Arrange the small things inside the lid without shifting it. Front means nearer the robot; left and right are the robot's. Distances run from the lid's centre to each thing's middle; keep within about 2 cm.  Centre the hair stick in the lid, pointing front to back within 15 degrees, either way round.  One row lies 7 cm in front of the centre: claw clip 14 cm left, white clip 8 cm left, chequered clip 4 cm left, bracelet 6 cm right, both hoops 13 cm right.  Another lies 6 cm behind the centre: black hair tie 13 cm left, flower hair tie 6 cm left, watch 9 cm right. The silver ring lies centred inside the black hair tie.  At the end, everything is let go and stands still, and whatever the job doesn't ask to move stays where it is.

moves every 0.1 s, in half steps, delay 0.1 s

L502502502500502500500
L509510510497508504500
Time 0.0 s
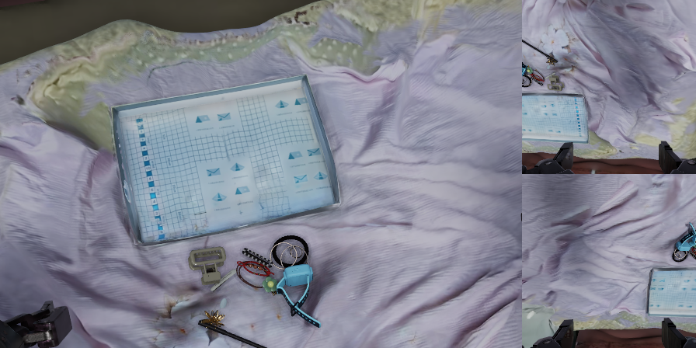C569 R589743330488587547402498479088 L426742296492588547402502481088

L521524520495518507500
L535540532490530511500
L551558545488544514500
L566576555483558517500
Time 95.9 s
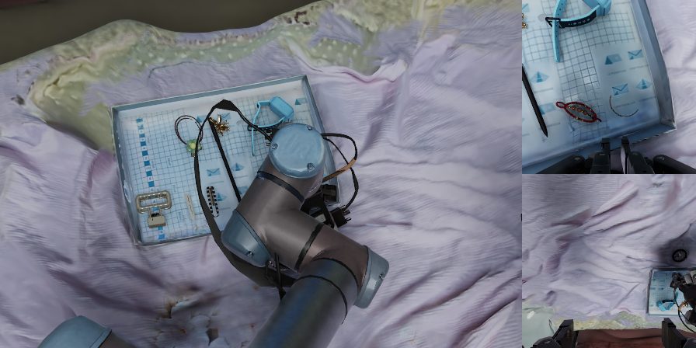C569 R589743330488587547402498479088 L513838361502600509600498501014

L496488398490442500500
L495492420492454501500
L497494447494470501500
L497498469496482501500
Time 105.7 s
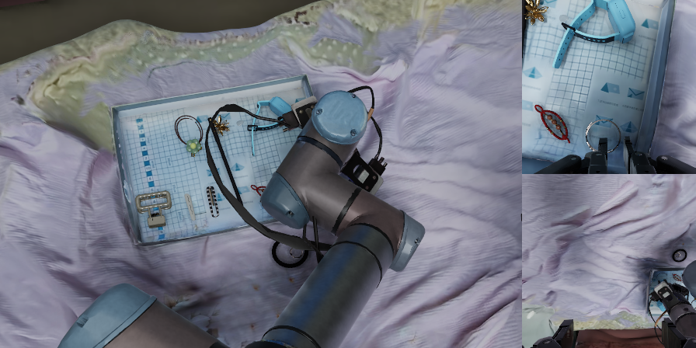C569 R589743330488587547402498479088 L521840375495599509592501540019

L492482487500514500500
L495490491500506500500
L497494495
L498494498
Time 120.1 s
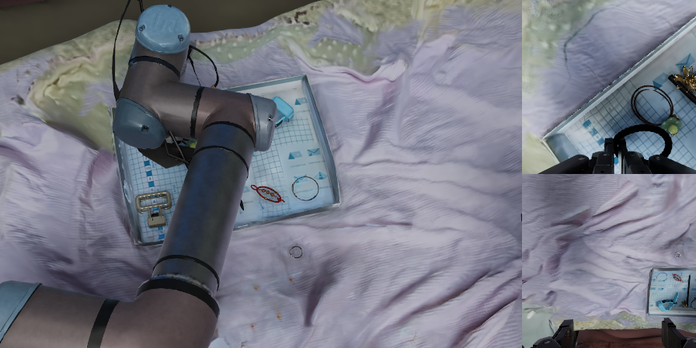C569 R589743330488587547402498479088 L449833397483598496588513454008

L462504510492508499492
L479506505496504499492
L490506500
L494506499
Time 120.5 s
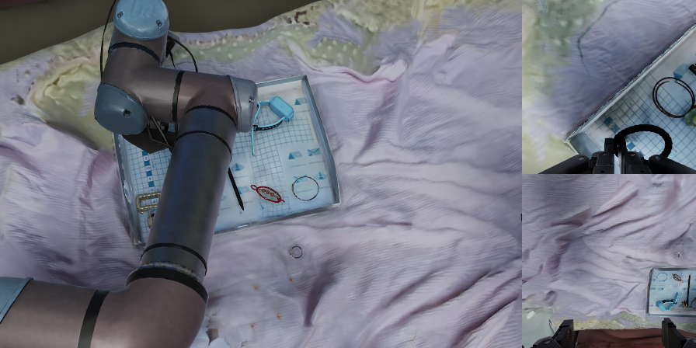C569 R589743330488587547402498479088 L444833399484598493585511449008

L496506499
L498504500
hold
hold
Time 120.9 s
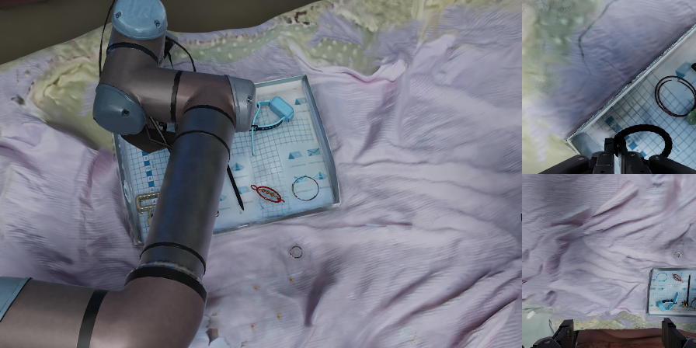C569 R589743330488587547402498479088 L443834399484598493585511449008

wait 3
L498512498496506501492
L496524497491512503492
L497534495487518504492
L495542495485522506492
L497536495487520504492
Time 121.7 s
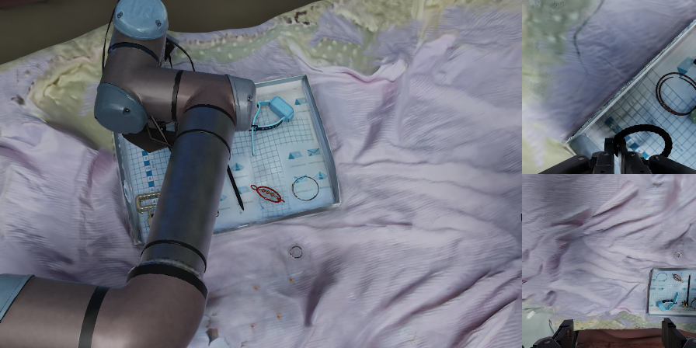C569 R589743330488587547402498479088 L442836399482598491583510445008

L496530497489514502492
L496522497494510501492
L498514500496504501514
L498510500498502502510
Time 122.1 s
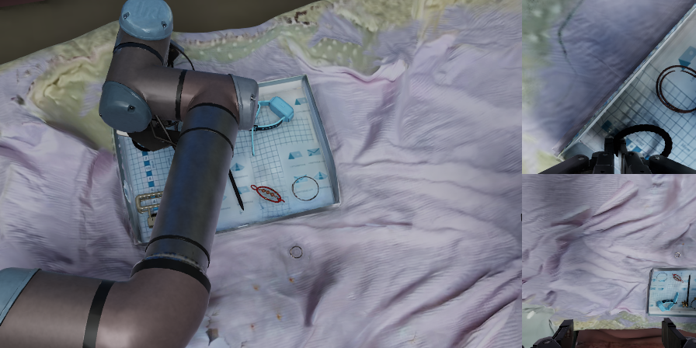C569 R589743330488587547402498479088 L442840398481597487579508439008

L500506500500502502510
L500502500500500500510
hold
hold
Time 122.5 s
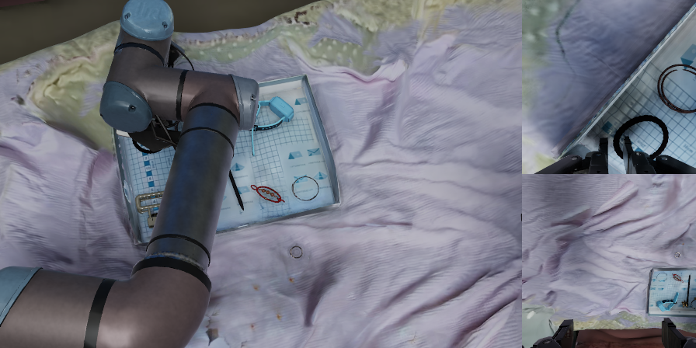C569 R589743330488587547402498479088 L442841398480597487579508439018

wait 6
L502490502
L504480503
L512456502
L520434503502502498500
L531430495512506490512
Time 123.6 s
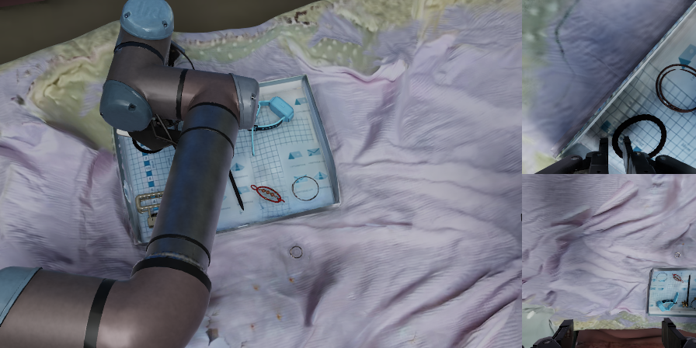C569 R589743330488587547402498479088 L442840398480597487579507439018

L538434488521510483512
L533452487519508483512
L522468489514506488512
L513480494509504493500
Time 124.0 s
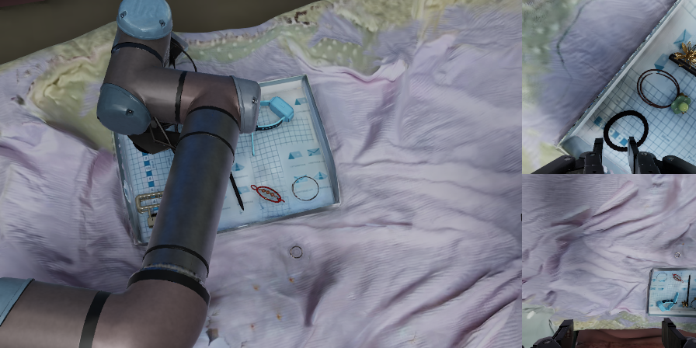C569 R589743330488587547402498479088 L446832397485599493578507437029

L507488497505502497500
L504494499
L502496500
hold
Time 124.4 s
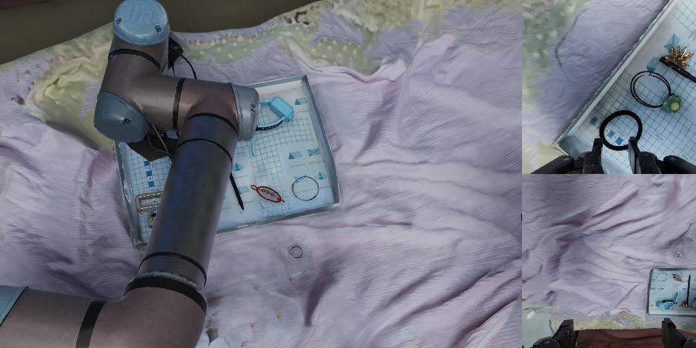C569 R589743330488587547402498479088 L447831397487599496577507437030

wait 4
L513500496
L552504482502502498500
L606508460505502497500
L666514428509502495500
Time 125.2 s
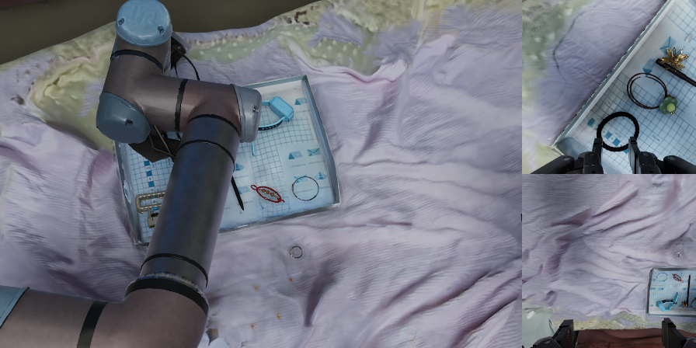C569 R589743330488587547402498479088 L449830396488599496577507436030

L718520392511504494500
L681518406509502495500
L700522377509504493500
L707526347510504491500
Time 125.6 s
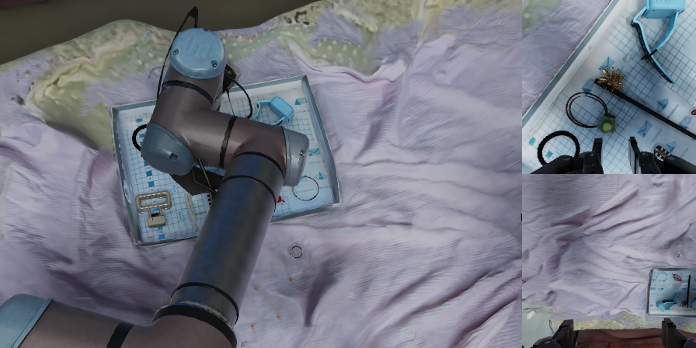C569 R589743330488587547402498479088 L471832386489599500576508436030

L665522371507502493500
L669524345508504491500
L660526329508504491500
L652526316508504491500
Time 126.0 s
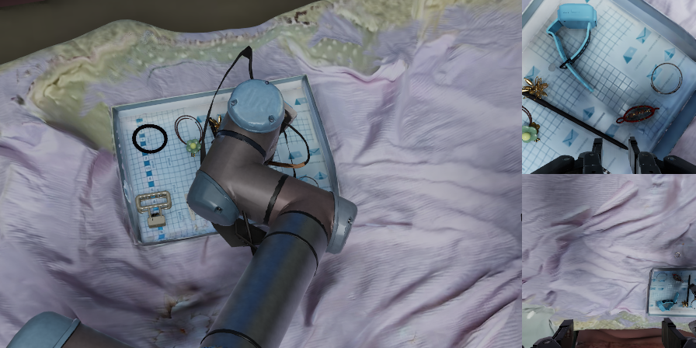C569 R589743330488587547402498479088 L493835370493600504575508435030

L630526325508504491500
L596520358505502493500
L560514402503502494500
L534508441
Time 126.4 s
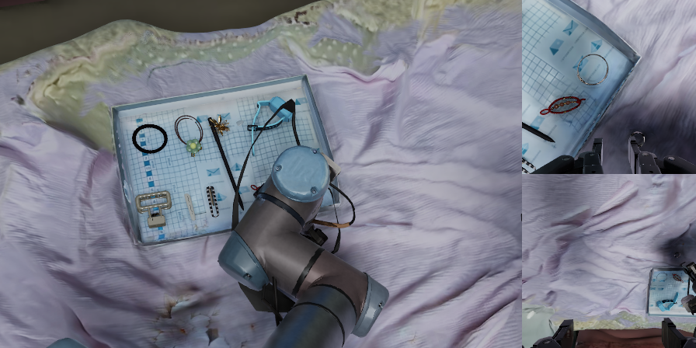C569 R589743330488587547402498479088 L509837352496600507574508434030

L515506468
L507504485
L503502492
hold
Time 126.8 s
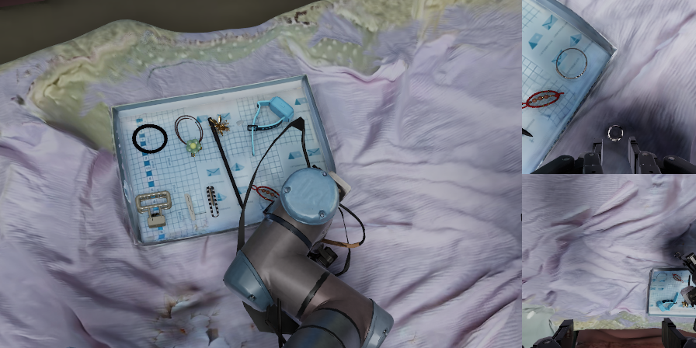C569 R589743330488587547402498479088 L513838345497600507574507433030

hold
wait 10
L500514502502500498500
L500526502
L501536504505502495500
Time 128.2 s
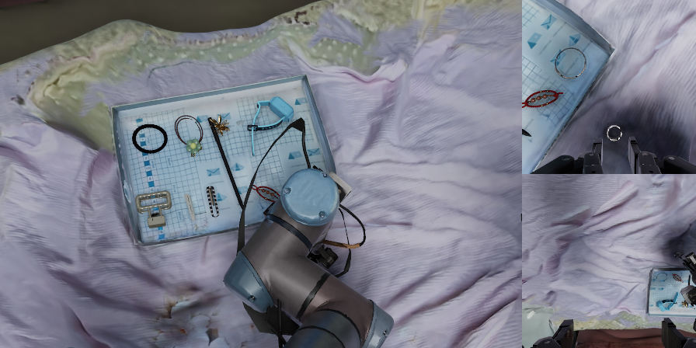C569 R589743330488587547402498479088 L513839344498600508574507433030

L501544504505502495500
L501548504505502493500
L501548504505502493500
L501546504505502495500
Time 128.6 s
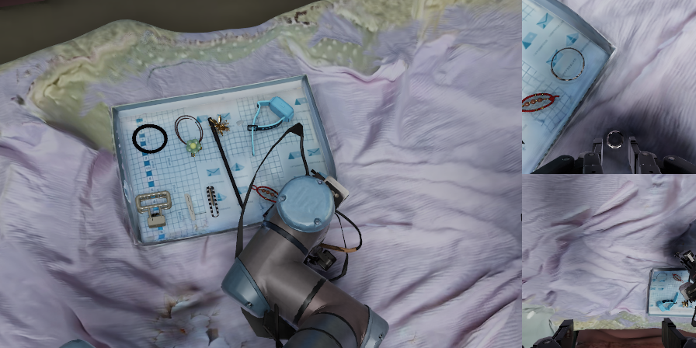C569 R589743330488587547402498479088 L513843345500600510574507433030

L502538502505502497500
L500532502
L500522500
L500516500
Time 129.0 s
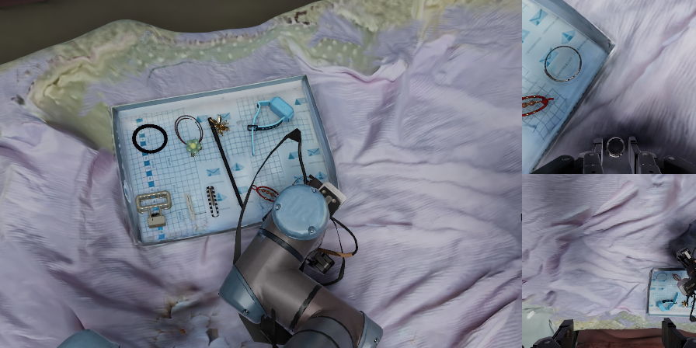C569 R589743330488587547402498479088 L513848346502599512574507433030

L500510500
L500506498
L500504498500500500470
L500502498500500500470
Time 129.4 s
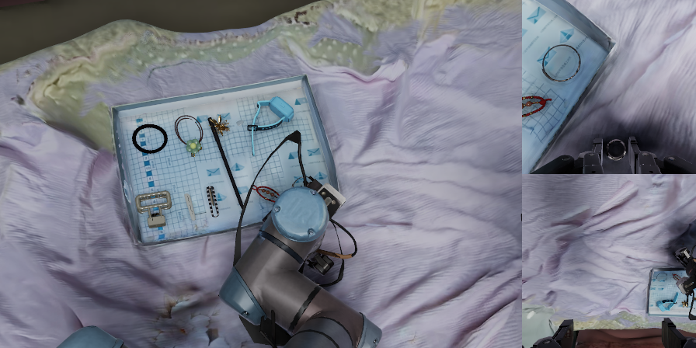C569 R589743330488587547402498479088 L513850346502599512573507433030

L500500498500500500470
hold
L500500500500500500480
L500500500500500500480
